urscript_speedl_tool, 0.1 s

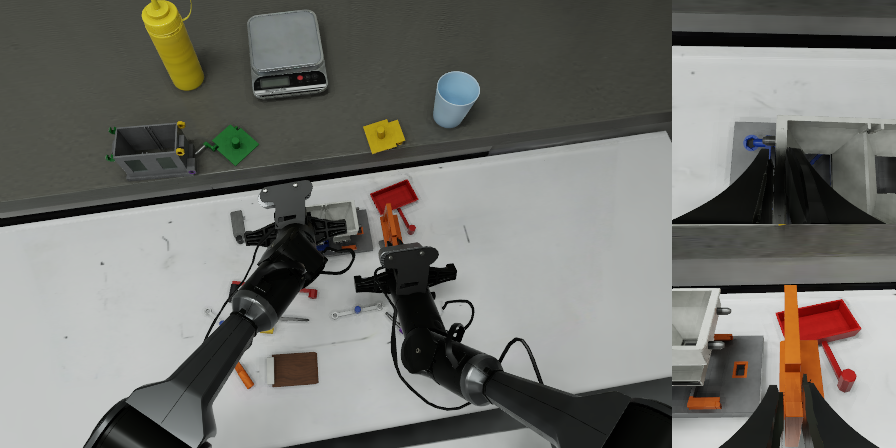R 100 704 247, -11 51 85, 99 0 13, 8. L -69 700 294, -8 82 57, 99 0 13, 5. Camera 794, 0 92 38, 100 0 0

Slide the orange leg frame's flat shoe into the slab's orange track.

speedl(in_tool([0.000, 0.000, 0.000, 0.00, 0.00, 0.00]), a=5) # right
rq_move(255) # right
speedl(in_tool([-0.004, -0.015, -0.006, 0.00, 0.00, 0.00]), a=5) # left
rq_move(255) # left
